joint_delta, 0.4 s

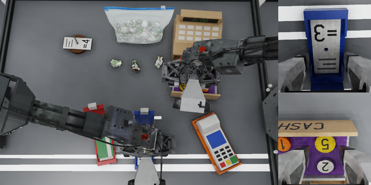R joints -18 12 30 -1 50 -102, 96 -146 48, 0 0 -100, 8 100 0, 40. L joints -9 38 -12 0 64 80, -87 -24 28, 0 1 -100, 0 100 1, 48. Camera -158 -16 826, 28 1 -96, 0 -100 -1

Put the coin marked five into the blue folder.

R500521508497475502502 L501509505497482499501
